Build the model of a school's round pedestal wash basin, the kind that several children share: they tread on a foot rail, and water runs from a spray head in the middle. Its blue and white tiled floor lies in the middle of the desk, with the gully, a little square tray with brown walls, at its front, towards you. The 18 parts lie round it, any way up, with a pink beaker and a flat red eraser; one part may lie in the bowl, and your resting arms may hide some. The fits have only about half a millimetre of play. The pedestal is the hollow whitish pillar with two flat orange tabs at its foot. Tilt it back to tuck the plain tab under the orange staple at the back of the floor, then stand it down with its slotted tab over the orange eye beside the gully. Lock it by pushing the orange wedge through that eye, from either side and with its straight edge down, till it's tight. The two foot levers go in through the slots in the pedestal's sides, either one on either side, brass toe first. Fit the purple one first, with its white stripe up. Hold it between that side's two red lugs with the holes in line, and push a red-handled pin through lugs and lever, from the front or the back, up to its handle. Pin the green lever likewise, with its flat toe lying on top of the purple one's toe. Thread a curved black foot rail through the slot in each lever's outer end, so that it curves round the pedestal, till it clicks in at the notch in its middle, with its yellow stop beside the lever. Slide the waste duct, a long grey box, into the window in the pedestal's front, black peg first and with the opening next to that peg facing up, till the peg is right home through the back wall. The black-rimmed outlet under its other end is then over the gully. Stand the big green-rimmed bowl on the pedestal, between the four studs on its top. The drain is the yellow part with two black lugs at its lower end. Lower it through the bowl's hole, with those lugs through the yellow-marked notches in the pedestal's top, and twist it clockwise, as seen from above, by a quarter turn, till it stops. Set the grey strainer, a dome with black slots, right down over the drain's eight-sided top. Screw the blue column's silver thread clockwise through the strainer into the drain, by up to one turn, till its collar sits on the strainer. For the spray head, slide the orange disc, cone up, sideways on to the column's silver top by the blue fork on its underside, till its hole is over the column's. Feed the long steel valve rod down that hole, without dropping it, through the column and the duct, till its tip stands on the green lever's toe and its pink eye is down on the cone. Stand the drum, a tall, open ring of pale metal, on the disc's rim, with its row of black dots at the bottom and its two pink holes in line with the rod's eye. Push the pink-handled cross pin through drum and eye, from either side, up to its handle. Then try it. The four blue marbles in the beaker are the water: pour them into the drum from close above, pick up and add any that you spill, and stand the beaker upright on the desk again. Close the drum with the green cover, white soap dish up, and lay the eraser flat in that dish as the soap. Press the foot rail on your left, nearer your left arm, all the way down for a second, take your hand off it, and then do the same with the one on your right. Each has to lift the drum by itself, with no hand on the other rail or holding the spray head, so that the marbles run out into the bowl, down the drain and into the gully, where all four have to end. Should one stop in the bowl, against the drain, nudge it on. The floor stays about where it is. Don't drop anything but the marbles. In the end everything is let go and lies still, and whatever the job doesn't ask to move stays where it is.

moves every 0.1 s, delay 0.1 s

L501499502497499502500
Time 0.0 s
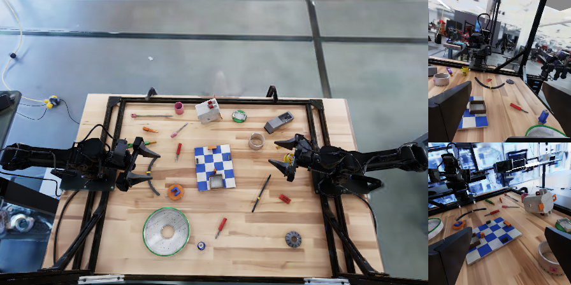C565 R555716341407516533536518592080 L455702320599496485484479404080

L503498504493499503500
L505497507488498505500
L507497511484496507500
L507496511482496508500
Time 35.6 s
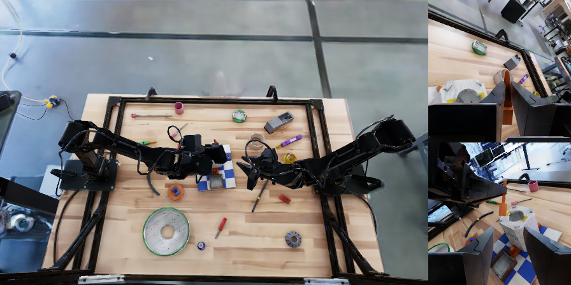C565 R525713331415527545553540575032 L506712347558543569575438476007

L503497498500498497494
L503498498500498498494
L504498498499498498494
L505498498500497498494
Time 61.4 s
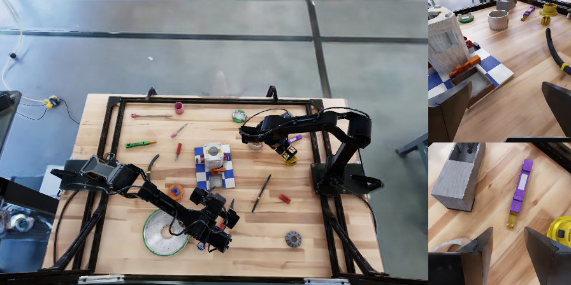C565 R569743362536588532567500425033 L513741308546548575583508445079

R505502502501507501500
R503501501501504500500
R503501501500504500500
R503501502500505500500
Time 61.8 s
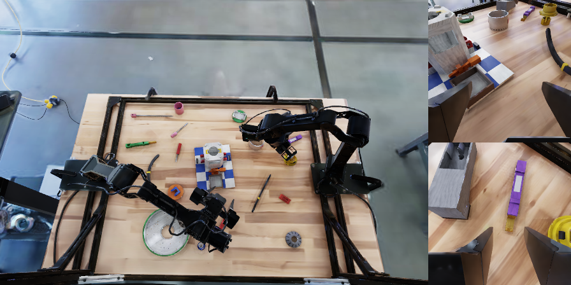C565 R571744363538588530561501421033 L513741308546548575583508445079

R504502502500506500500
R504502502500506500500
R504501502500506500500
R503501501500505500500
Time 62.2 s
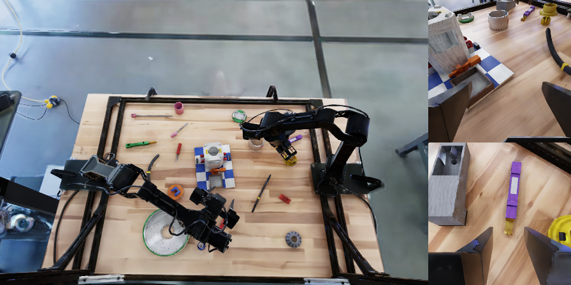C565 R573744363540587527554501416033 L513741308546548575583508445079

R502501501501505500500
R503501502501505500500
R504501502501506500500
R504502502500506500500
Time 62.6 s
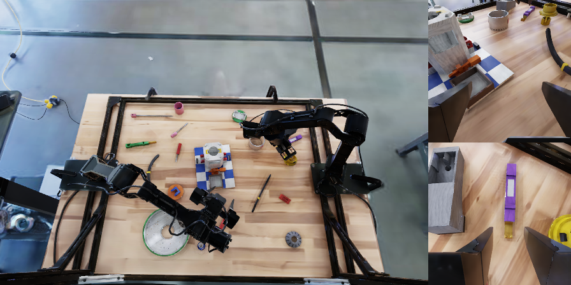C565 R574745364542587525548501412033 L513741308546548575583508445079

R502501501500504500500
hold
hold
hold
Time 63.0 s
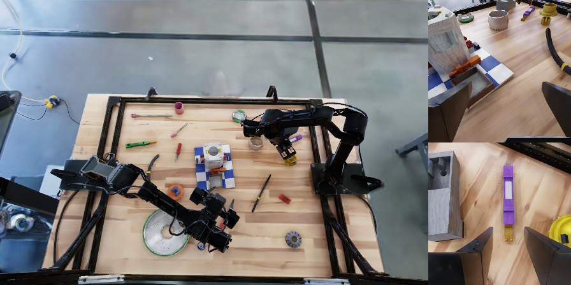C565 R574745364543587523545501411033 L513741308546548575583508445079

hold
R502503500
R503506501
R504509501
R504509501499500500500
R505509500
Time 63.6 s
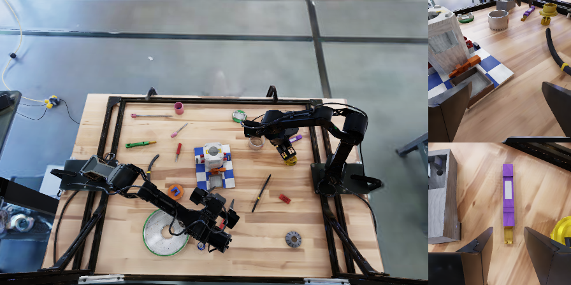C565 R576748364543587523545501411033 L513741308546548575583508445079

R503506500
R502505501
R502505501
R503506501
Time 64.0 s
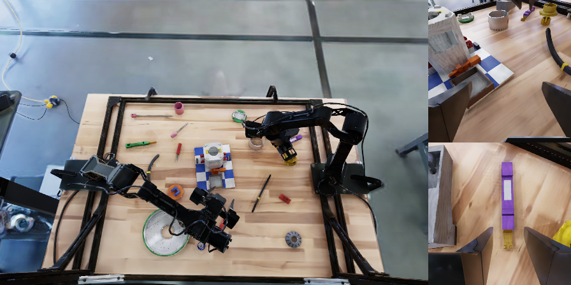C565 R577750365543587522545501410033 L513741308546548575583508445079

R503505501
R502503500
R501503500
R502504501
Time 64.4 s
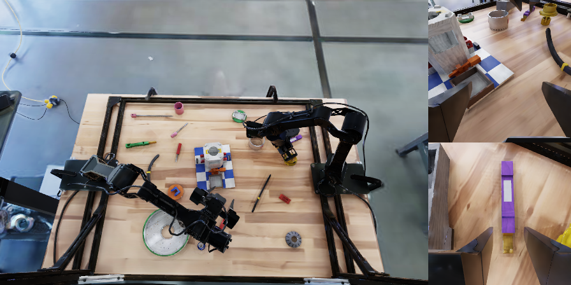C565 R577752365543587522544501410033 L513741308546548575583508445079

R502504502
R503504501
R502504501
R502504501
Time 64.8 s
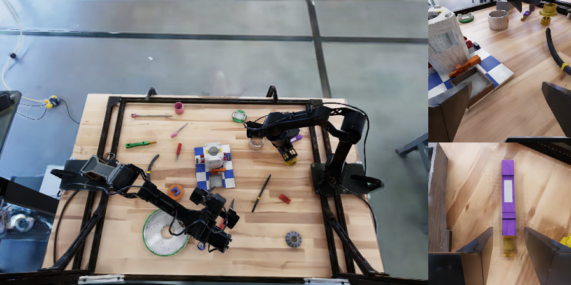C565 R578753365543587522545501410033 L513741308546548575583508445079

R502505501
R501503500
R501503501
R502503501
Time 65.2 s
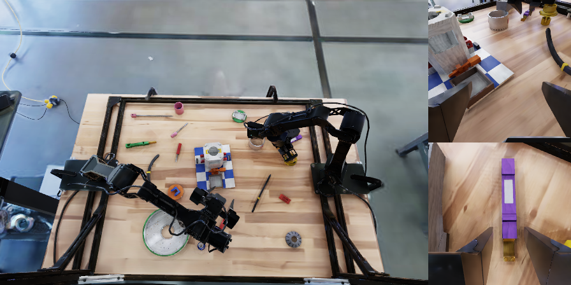C565 R579755365543587522545501410033 L513741308546548575583508445079

R502503501
R501502501499500500467
R501501500499500500467
R500500500500500500479
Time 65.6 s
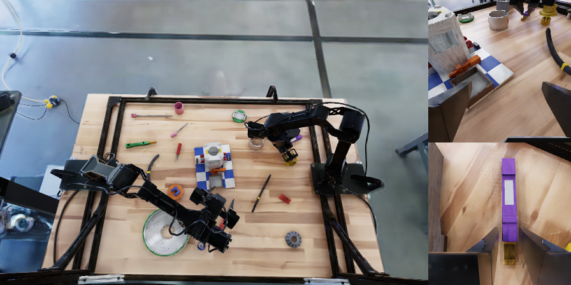C565 R579756366543588522545500410016 L513741308546548575583508445079

R501500500500500500485
R500500500500499500485
R500500500500500500485
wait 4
R501494500 L497494502500504500500
R501488500 L495489504500507500500
R497478499500497500490 L488483509500512500500
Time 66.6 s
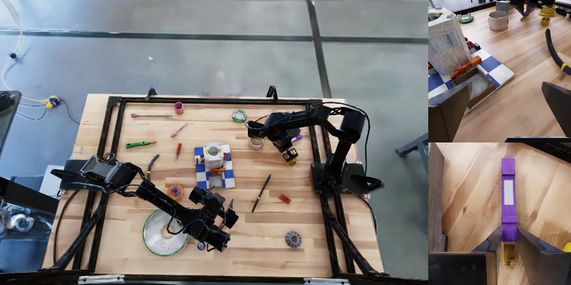C565 R579753366543588522545500411016 L512739309549548573580508441079

R495472498500494500490 L482478514499514500500
R493479498500492501490 L484483514500512501500
R494490499500493501490 L490490512499508500500
R493495499500493500490 L492494510499505500500
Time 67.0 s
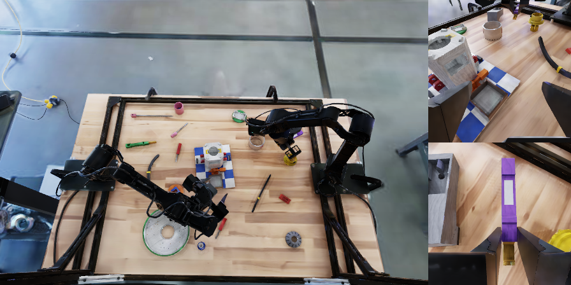C565 R577746365541588525552500415016 L506733314560549564570507429079

R493495498499493500490 L492494509499505500500
R493495498499493500490 L491493510499506500500
R494495498500494501490 L491494510499506501500
R494496498500494501490 L493495510499505500500
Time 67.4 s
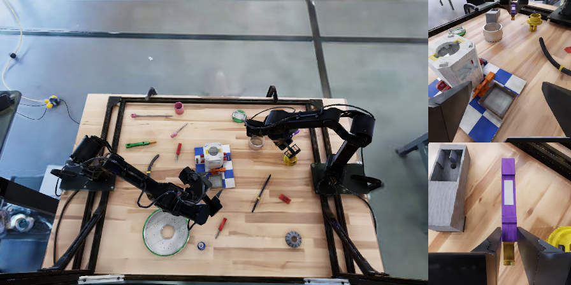C565 R574744364537588528560500420016 L503730318564550558564506424079

R493496498500493500490 L493496510499506500500
R493496498499493500490 L492496511498506500500
R493496498499493501490 L492496511498506500500
R494496498499494501490 L492496511499506500500
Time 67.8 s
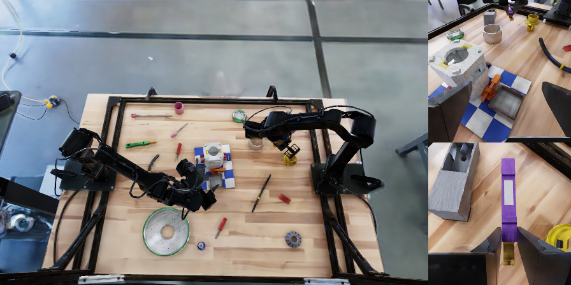C565 R572743364534589530567499426016 L500728322568551552559504419079

R493496498500493500490 L492496511499506500500
R495497499500495500490 L494497507499504500500
R495497499499495500490 L495497508499504500500
R494496498499494501490 L494496509499506500500
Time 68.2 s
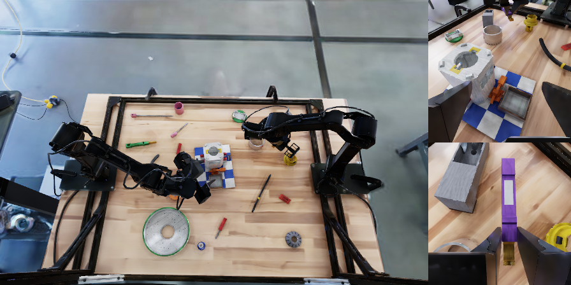C565 R570741363532589532572499431016 L498726326571552547554502416079

R492496497499493501490 L493496511499508500500
R493496497499492501490 L492497512499508500500
R492496498499492501490 L492497512499507500500
R494497499500495501490 L494498509499505500500
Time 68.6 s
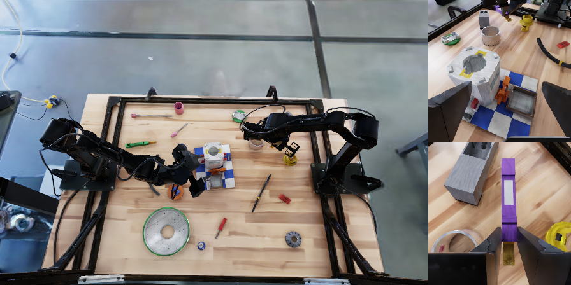C565 R567740362528590534579498439016 L495725331576553538544501410079

R493496498500494501490 L495497508499507500500
R491495497499492501490 L494496510499509500500
R490495497499490501490 L493496511499510499500
R490495496499490501490 L493496511499510499500
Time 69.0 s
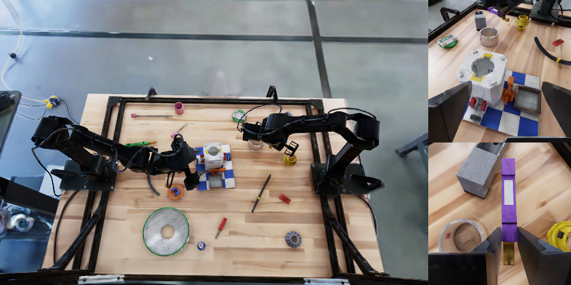C565 R564738362523591535585499447016 L493723335580553529535499406079

R493496498499493501490 L495497508499506500500
R492496498499492501490 L496496507499507500460
R490495497499490501490 L494495509499510500460
R488494495499488501490 L493495512499512500467
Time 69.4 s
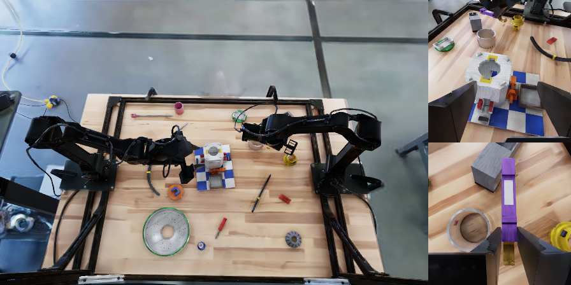C565 R560737361517592536591499458016 L491722339582553519524497403048

R490495496499491501490 L495495508499509500486
R490494497499491501490 L496496508499509501500
R488493496499489501490 L495494509499512501500
R487493495498487501490 L495492511498514500500
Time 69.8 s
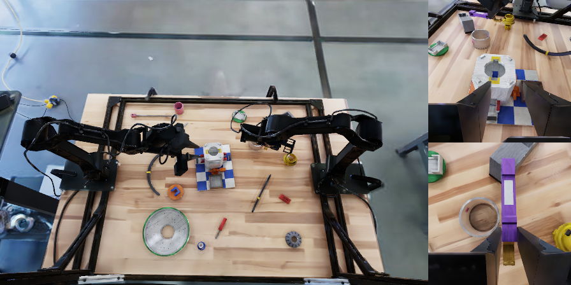C565 R556735359511592537596500471016 L489720342584555506510495401035

R492495497499491501490 L496495506499509500500
R492495497499492501490 L497493506499508500500
R490494496499490501490 L497492509499510501500
R487493495499487501490 L497491511498512501500
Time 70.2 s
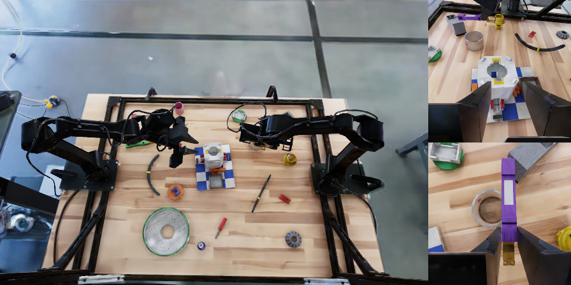C565 R552733358505593536599501485016 L487717346583555493496493400035

R491495497499491501490 L498495507498509501500
R491495497499491501490 L499494508498508500500
R489493496499489502490 L499493509498509500500
R487492495499487501490 L498491511498511499500
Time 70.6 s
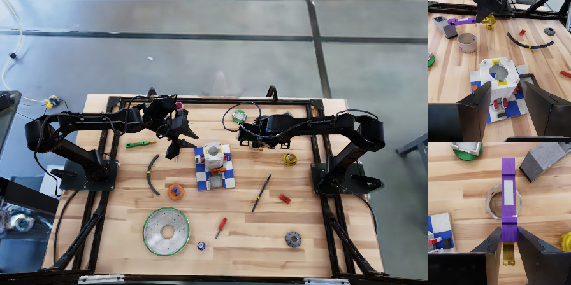C565 R548730357498594535600502500016 L487715350581555481484490402035

R491495497499492501490 L499494506499508500500
R492495497499492501490 L500496506499506500500
R490494496499489501490 L501495507499506500500
R487493495499487501490 L501495510499507499500
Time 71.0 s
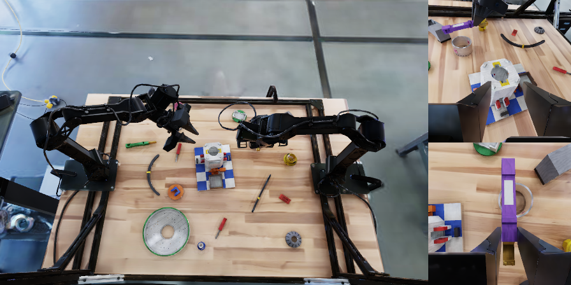C565 R544728355492594533599503513016 L487713353579555472474488404035

R491494498500491501490 L501496505499505499500
R491494497499491501490 L501498505500504499500
R489494496499489501490 L501498506500504500500
R486492495499487501490 L502497507500505500500
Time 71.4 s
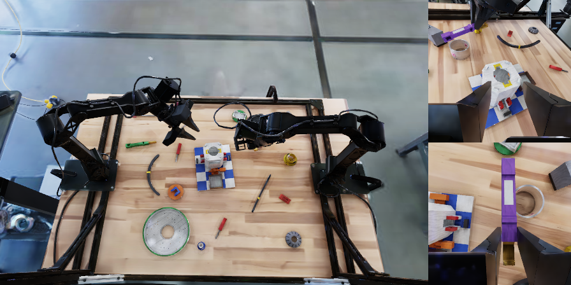C565 R540726354486595530596505528016 L487712355577554466467487406035

R491494497500491501490 L501498505499504500500
R491494497500491501490 L501498503500503499500
R490494496499490500490 L502499504500503499500
R487492495499487501490 L502499505500504499500
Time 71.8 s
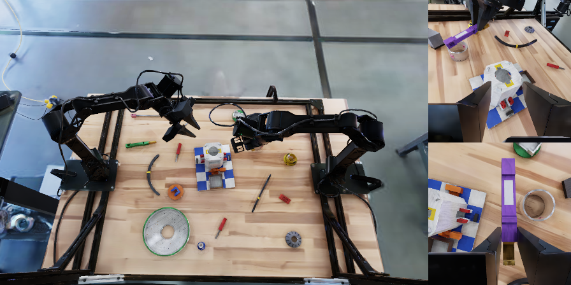C565 R535723353481595527591507540016 L488711357576553462463487408035

R491494497500491501490 L501499504500503499500
R492495497499491501490
R489494496499490501490
R488493495499487501490
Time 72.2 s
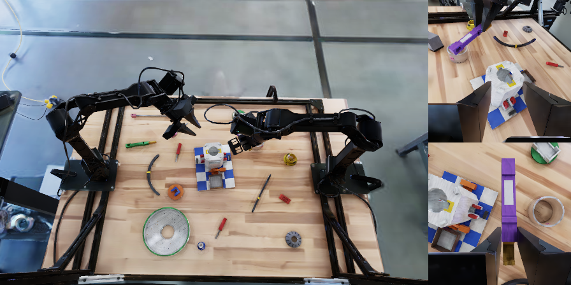C565 R531721352476595522584509553016 L488711358575553460460487409035

R492495497500491500490
R491494497499491501490
R489493496499489501490
R487492495499488501490
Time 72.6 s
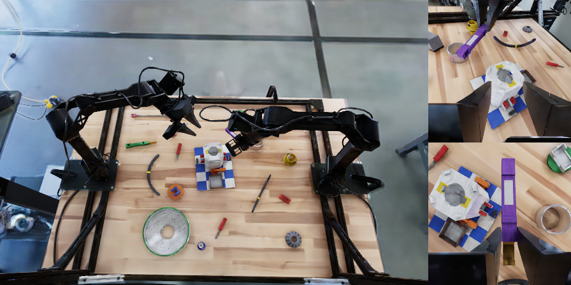C565 R527719350472594517576510565016 L488711358575553460460487409035

R491495496500491501490
R492495497500492501490
R492495497499491501490
R490494496499490501490
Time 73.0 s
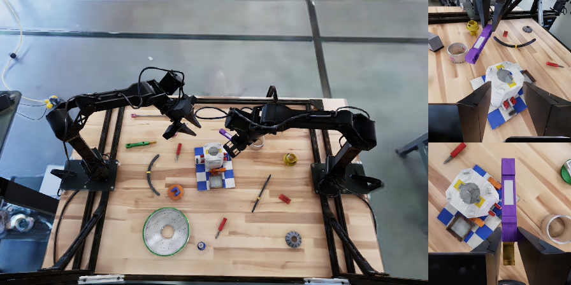C565 R523716349469594513567511574016 L488711358575553460460487409035

R491494496500491500490
R494496498500495500490
R495496498499495501490
R494496498499494501490
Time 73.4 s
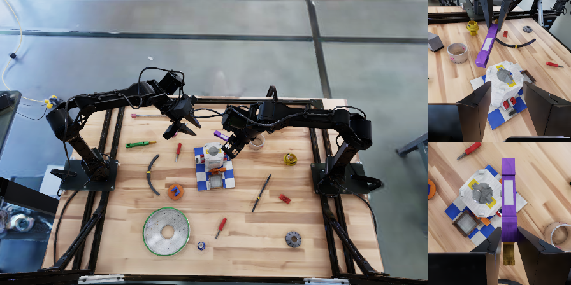C565 R521715348468594509560513579016 L488711358575553460460487409035

R494496497500494500490
R495497497500494500490
R496497498499495501490
R496498499499496501490
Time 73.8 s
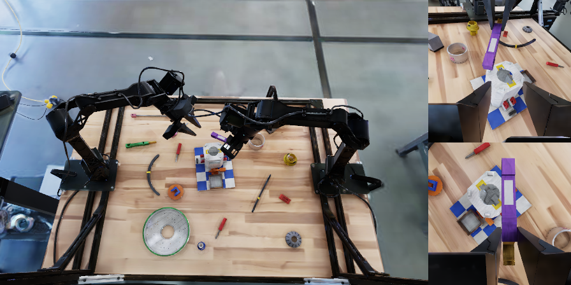C565 R519714347467594506553514584016 L488711358575553460460487409035

R496498499500497500490
R496498498500496500490
R496498498500495500490
R496497498499496500490
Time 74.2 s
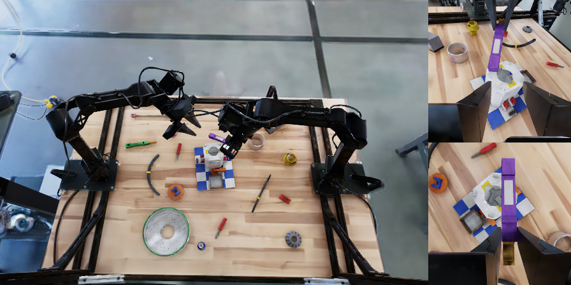C565 R517713347466594503548514586016 L488711358575553460460487409035

R496497498499496500490
R497499498499497500490
R497499499500496501490
R497498499500496500490
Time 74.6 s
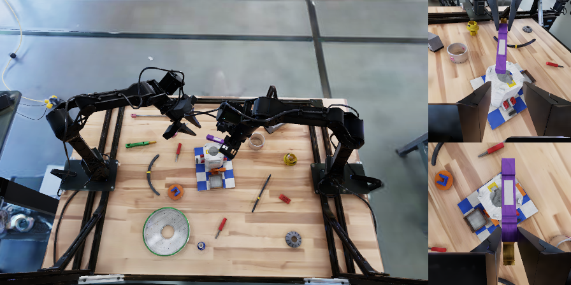C565 R516712346466594501544516588016 L488711358575553460460487409035

R496497498499496500490
R496497498499496501490
R498499498
hold
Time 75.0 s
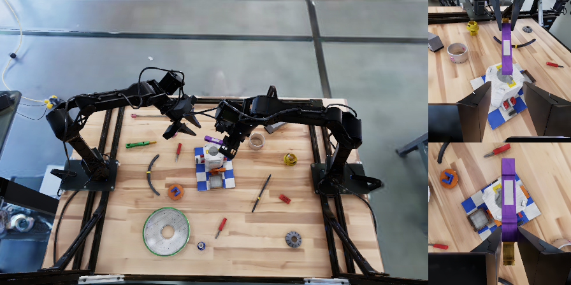C565 R514711346465594498539517591016 L488711358575553460460487409035

hold
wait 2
L502501498
L505502496
L508505494499500500500
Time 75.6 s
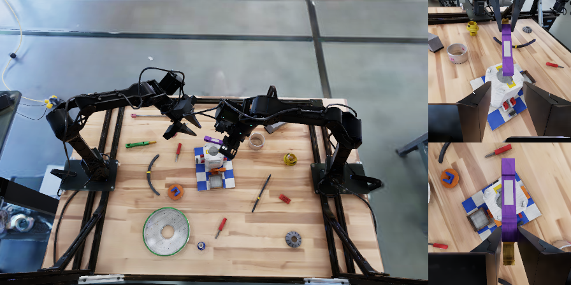C565 R514712346465594498539517591016 L489711357575552460460487409035

L510505494
L510506494499500499500
L509506494
L508506495
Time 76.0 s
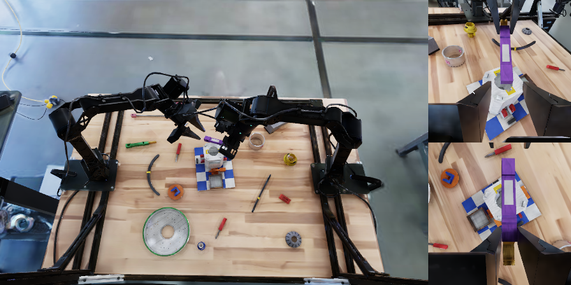C565 R514712346465594498539517591016 L493713354576551459460487409035

L508505496
L504504498
L503504498
L504504498
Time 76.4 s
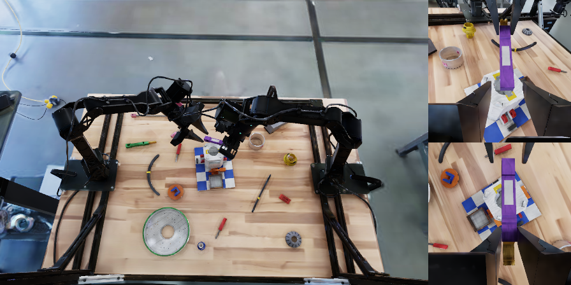C565 R514712346465594498539517591016 L495715353575551459460487409035

L503503498
L503503499
L503504498
L503503499
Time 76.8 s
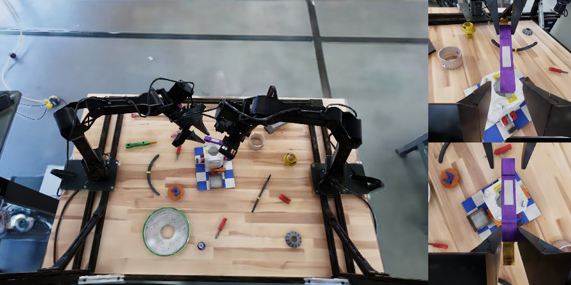C565 R514712346465594498539517591016 L496716352575551459460487409035

L503502499
L503503498
L502502498500499500466
L501500500500499500466
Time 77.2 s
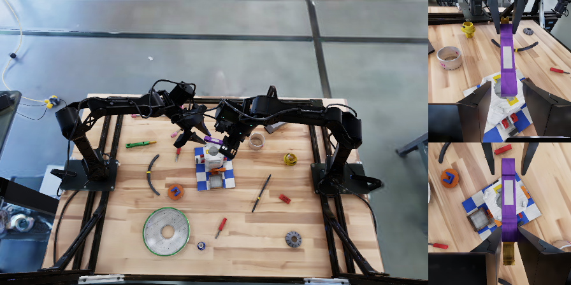C565 R514712346465594498539517591016 L497717351576551459460487409022

L500500500500500500478
L500500501500500500485
L500501501500500500485
L500500500500500500485
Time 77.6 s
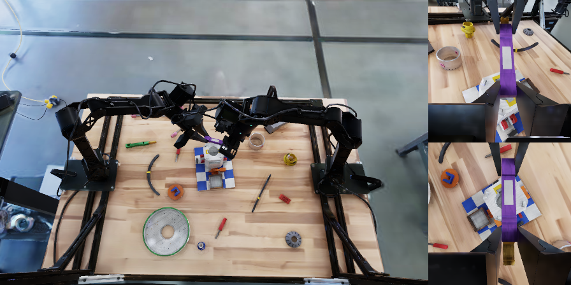C565 R514712346465594498539517591016 L497717351576551459460486409016

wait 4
R500500500500500499514
R500500500500500499509
R500500501500500500507
hold
hold
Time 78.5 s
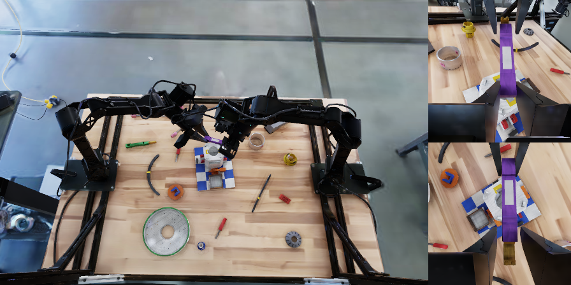C565 R514712346465594498539517590025 L497717351576551459460486409016

hold
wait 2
R501498500
R502495500
R505486500
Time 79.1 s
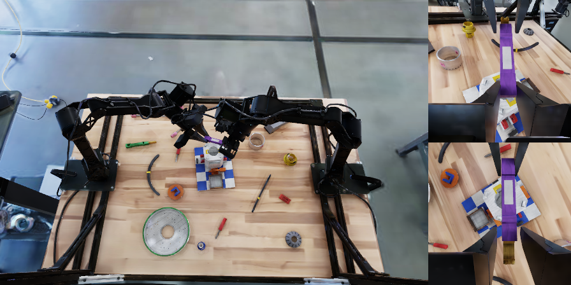C565 R514711346465594498539517590025 L497717351576551459460486409016

R507478500
R510471500
R512468500
R508479500
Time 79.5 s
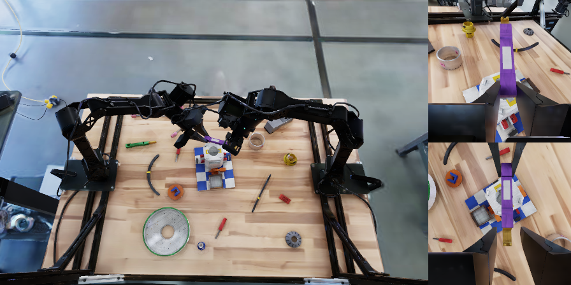C565 R518701346465594498539516590025 L497717351576551459460486409016

R503493500
hold
hold
hold
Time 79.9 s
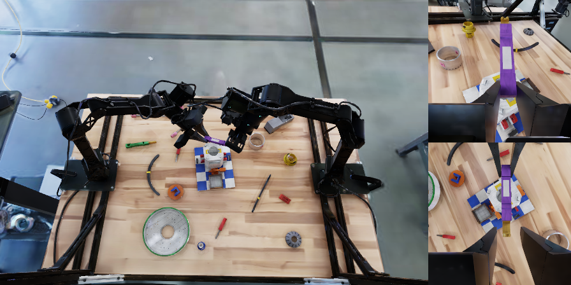C565 R519699346465594498539517590025 L497717351576551459460486409016

R499501495501496500500
R498502490502493499500
R498504487502490498500
R498505487502490499500
R497506486502490499500
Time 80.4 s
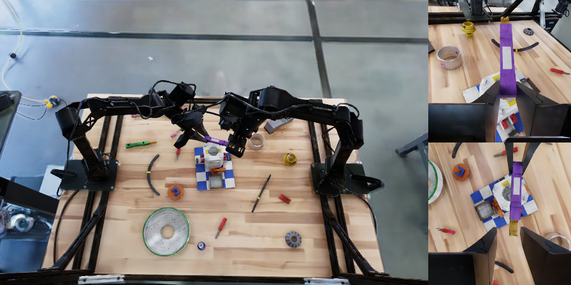C565 R518700341467594496529514595025 L497717351576551459460486409016

R497506487502491499500
R498506487501490500500
R498507488501490500500
R498507488501490500500
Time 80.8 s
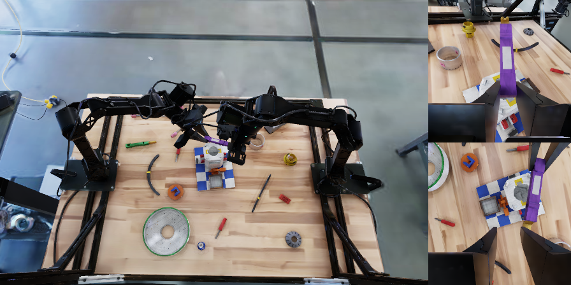C565 R517703336468595493516512598025 L497717351576551459460486409016

R498507488502490499500
R497508487501490500500
R497508487501490500500
R498508487501490500500
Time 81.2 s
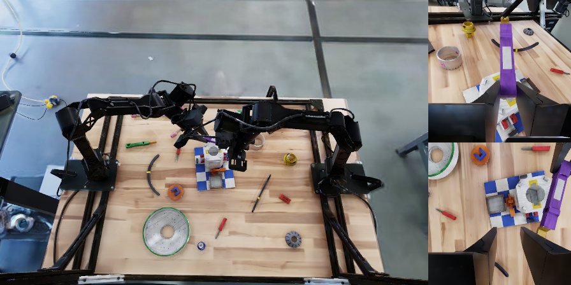C565 R515706331470595490502511599025 L497717351576551459460486409016

R498508487501490500500
R499506492501494500500
R499505492501494500500
R499507490501492500500
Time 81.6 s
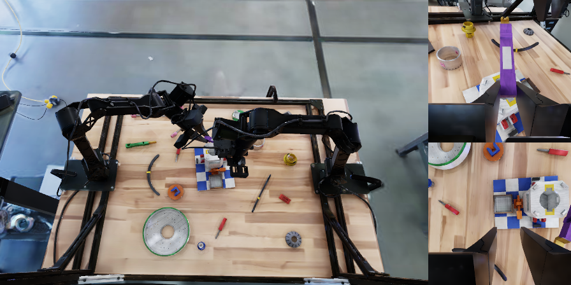C565 R515708327471595489492510599025 L497717351576551459460486409016

R499509488501490501500
R499509488501491501500
R499506492500494500500
R499505492500493500500
